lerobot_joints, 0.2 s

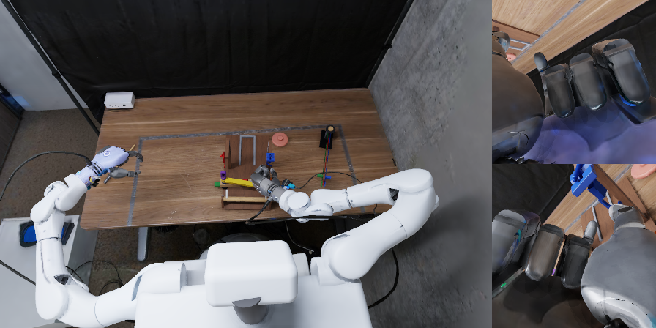R joints 55 -63 -153 -147 -107 -7 41, 467 -101 200, 94 -26 -24, -24 -96 10, 23, tips -60 -149 235, -56 -179 235, -27 -148 136, -6 -149 133, 15 -156 127. L joints 83 66 -35 -87 9 -50 -26, 464 399 273, 19 -37 -91, 96 -14 25, 34, tips -55 151 229, -55 193 230, -23 156 128, -5 159 123, 14 165 116. Camera -113 17 1304, 48 -2 -87, -4 -100 0
{"right_j1.pos": 55.1, "right_j2.pos": -63.2, "right_j3.pos": -153.5, "right_j4.pos": -146.8, "right_j5.pos": -106.9, "right_j6.pos": -7.5, "right_j7.pos": 41.1, "right_grip.pos": 25, "right_thumb_x.pos": -59.6, "right_thumb_y.pos": -149.4, "right_thumb_z.pos": 235.4, "right_index_x.pos": -56.2, "right_index_y.pos": -178.6, "right_index_z.pos": 234.9, "right_middle_x.pos": -27.1, "right_middle_y.pos": -148.3, "right_middle_z.pos": 136.4, "right_ring_x.pos": -5.8, "right_ring_y.pos": -149.4, "right_ring_z.pos": 133.4, "right_little_x.pos": 15.1, "right_little_y.pos": -155.8, "right_little_z.pos": 127.4, "left_j1.pos": 83.0, "left_j2.pos": 66.5, "left_j3.pos": -34.9, "left_j4.pos": -87.3, "left_j5.pos": 8.6, "left_j6.pos": -49.7, "left_j7.pos": -25.5, "left_grip.pos": 36, "left_thumb_x.pos": -55.2, "left_thumb_y.pos": 150.6, "left_thumb_z.pos": 229.2, "left_index_x.pos": -54.5, "left_index_y.pos": 193.2, "left_index_z.pos": 229.5, "left_middle_x.pos": -22.9, "left_middle_y.pos": 156.3, "left_middle_z.pos": 128.2, "left_ring_x.pos": -4.6, "left_ring_y.pos": 158.9, "left_ring_z.pos": 123.4, "left_little_x.pos": 13.6, "left_little_y.pos": 165.1, "left_little_z.pos": 116.2}

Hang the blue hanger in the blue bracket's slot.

{"right_j1.pos": 62.4, "right_j2.pos": -71.7, "right_j3.pos": -160.9, "right_j4.pos": -143.0, "right_j5.pos": -114.6, "right_j6.pos": -4.6, "right_j7.pos": 22.8, "right_grip.pos": 29, "right_thumb_x.pos": -60.0, "right_thumb_y.pos": -148.8, "right_thumb_z.pos": 235.5, "right_index_x.pos": -56.7, "right_index_y.pos": -180.0, "right_index_z.pos": 235.3, "right_middle_x.pos": -27.1, "right_middle_y.pos": -148.2, "right_middle_z.pos": 136.5, "right_ring_x.pos": -5.8, "right_ring_y.pos": -149.4, "right_ring_z.pos": 133.4, "right_little_x.pos": 15.1, "right_little_y.pos": -155.8, "right_little_z.pos": 127.4, "left_j1.pos": 83.0, "left_j2.pos": 66.5, "left_j3.pos": -34.9, "left_j4.pos": -87.3, "left_j5.pos": 8.6, "left_j6.pos": -49.7, "left_j7.pos": -25.5, "left_grip.pos": 38, "left_thumb_x.pos": -55.2, "left_thumb_y.pos": 150.9, "left_thumb_z.pos": 229.2, "left_index_x.pos": -54.4, "left_index_y.pos": 192.9, "left_index_z.pos": 229.5, "left_middle_x.pos": -22.9, "left_middle_y.pos": 156.4, "left_middle_z.pos": 128.2, "left_ring_x.pos": -4.5, "left_ring_y.pos": 158.7, "left_ring_z.pos": 123.6, "left_little_x.pos": 13.6, "left_little_y.pos": 165.1, "left_little_z.pos": 116.2}
